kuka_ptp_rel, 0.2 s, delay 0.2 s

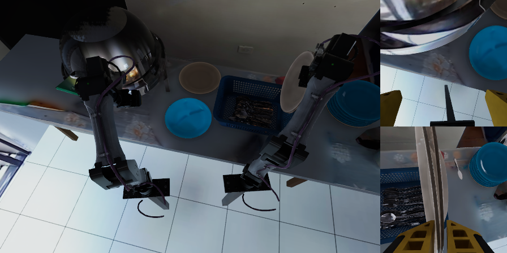R joints -36 87 116 -81 1 -13, 273 -431 376, 49 -38 -78, -44 -89 16, 9. L joints 12 78 98 -84 7 11, 277 270 310, 45 -3 -89, -1 -100 2, 93. Camera -186 26 934, 47 -1 -88, -5 -100 -2

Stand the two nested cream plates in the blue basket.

R: PTP_REL {A1 -0.03, A2 -0.16, A3 -0.30, A4 0.26, A5 0.07, A6 -0.06}
R: GRIP(0.0)
